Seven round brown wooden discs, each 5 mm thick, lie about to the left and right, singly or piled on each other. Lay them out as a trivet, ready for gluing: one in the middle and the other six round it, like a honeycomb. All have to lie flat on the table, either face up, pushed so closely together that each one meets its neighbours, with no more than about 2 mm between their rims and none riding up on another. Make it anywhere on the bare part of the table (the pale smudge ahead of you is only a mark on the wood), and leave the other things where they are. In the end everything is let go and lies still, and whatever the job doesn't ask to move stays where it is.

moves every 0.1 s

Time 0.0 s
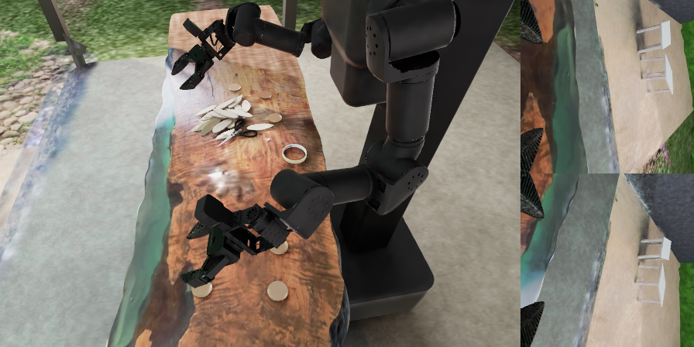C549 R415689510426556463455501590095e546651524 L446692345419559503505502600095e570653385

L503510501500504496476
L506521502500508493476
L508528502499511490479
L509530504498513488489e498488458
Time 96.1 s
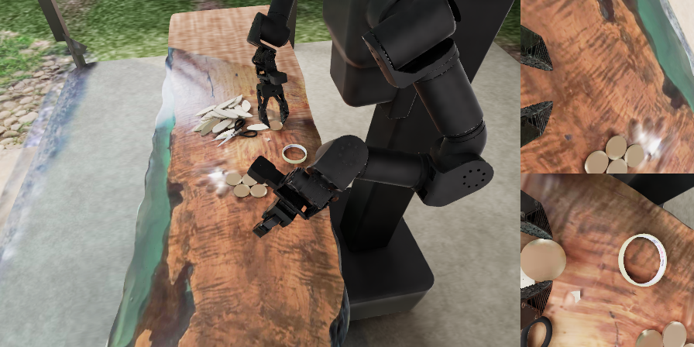C549 R509729503519591462410501457053e527605577 L494706379458587524550500587040e600641379

R486498462
R483498464499499501500
R478498466499498501500
R475498467
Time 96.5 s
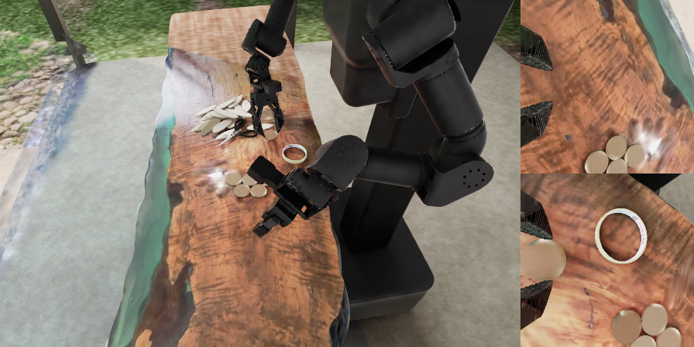C549 R504729490520590462410501455053e525615571 L494706379458587524550500587040e600641379

R472499471
R472499472499499501500
R472499472
R471499472499499501500
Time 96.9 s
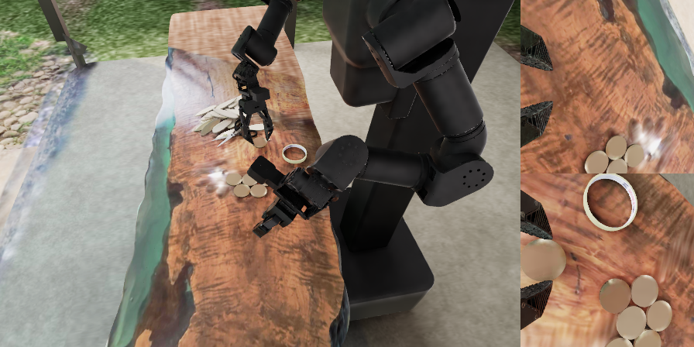C549 R494729480520590462411501454053e521623564 L494706379458587524550500587040e600641379

R474499470
R475499470500498500500
R479499468
R479499468
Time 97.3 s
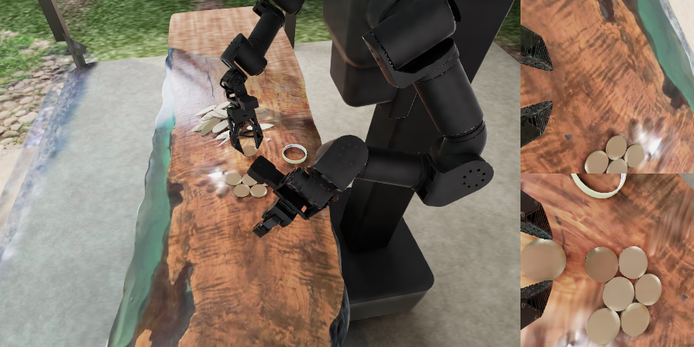C549 R485729469521590463412501453053e516630555 L494706379458587524550500587040e600641379

R488499478
R491501482499499501500
R493504484
R493504482
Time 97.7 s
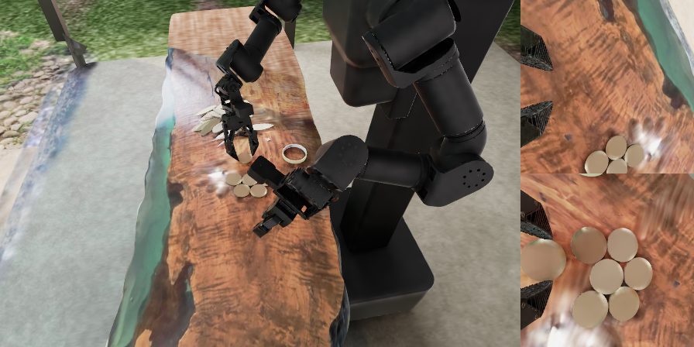C549 R482730462521590462412500452053e514633550 L494706379458587524550500587040e600641379

R495502488
R496502491500499500500
R497503492
R497503491
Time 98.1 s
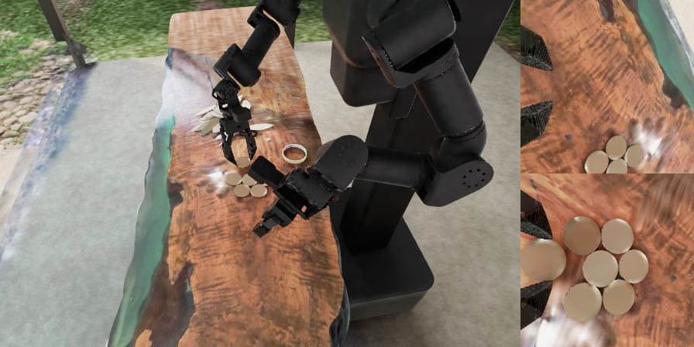C549 R480731458521590462412500452053e512635546 L494706379458587524550500587040e600641379

R497502492
R497501494
R497502494
R498503493
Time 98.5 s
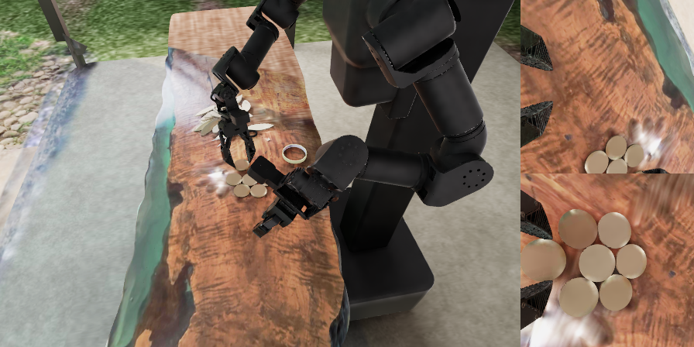C549 R479732455521590462412500452053e511636543 L494706379458587524550500587040e600641379

R498503494
R499501496
hold
hold
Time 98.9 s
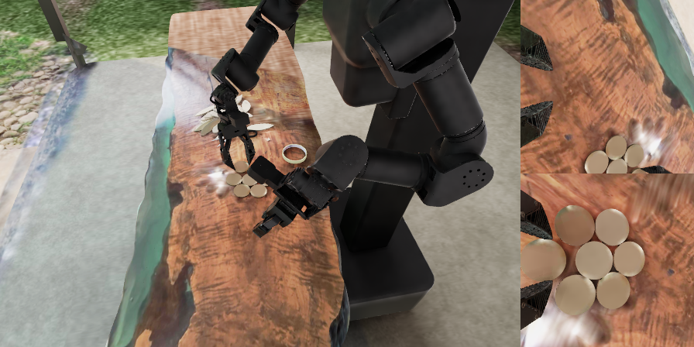C549 R479733454521590462413500451053e511636542 L494706379458587524550500587040e600641379

hold
R500500500500499500514
R500500500500499500506
hold
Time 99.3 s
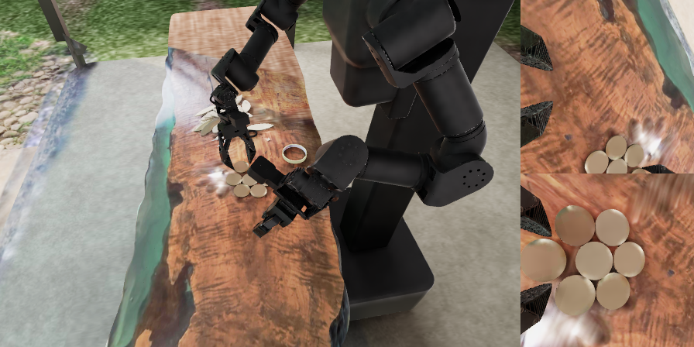C549 R479733454521590462413500451060e511636542 L494706379458587524550500587040e600641379

hold
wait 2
R497499506504500502500
R494499510508500504500
R495497509507500504500
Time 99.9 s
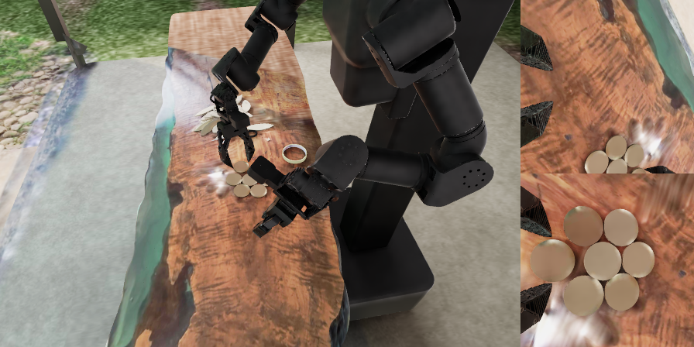C549 R478733457518593469413501451059e510636542 L494706379458587524550500587040e600641379

R496497507505500504500
R497498506505500503500
R497499506506500503488
R496499505507500504488
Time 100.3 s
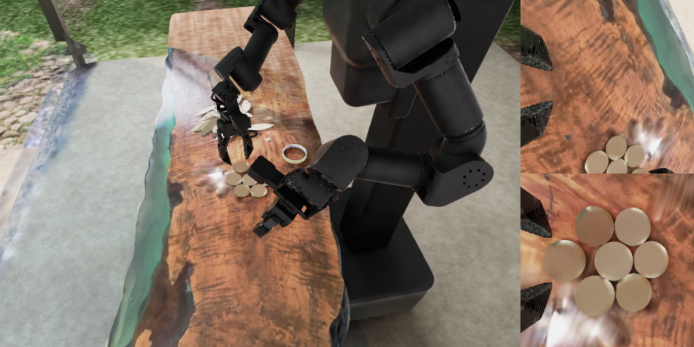C549 R476733460513596477413501451054e509636541 L494706379458587524550500587040e600641379

R498498503506499504490
R499498501504499503488
R499499501503500502491
R499499500501500501493
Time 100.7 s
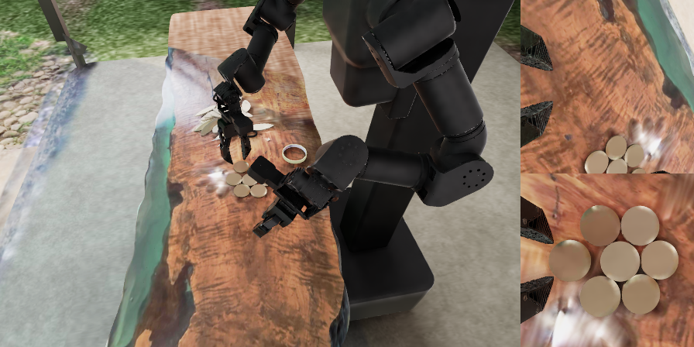C549 R475732462510598483413500451042e508636540 L494706379458587524550500587040e600641379

hold
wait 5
R501500497
R502500494
R503500494
